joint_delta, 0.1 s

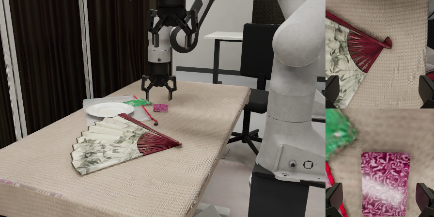R joints 11 23 8 -130 -7 152 45, 508 -71 42, 1 0 -100, -92 -40 -1, 79. L joints 1 -41 0 -154 0 112 45, 329 253 304, 0 0 -100, -100 -1 0, 85. Camera -15 1130 422, 37 -88 -31, -92 -39 0

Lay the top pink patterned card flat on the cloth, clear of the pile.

R503513496500496512506501
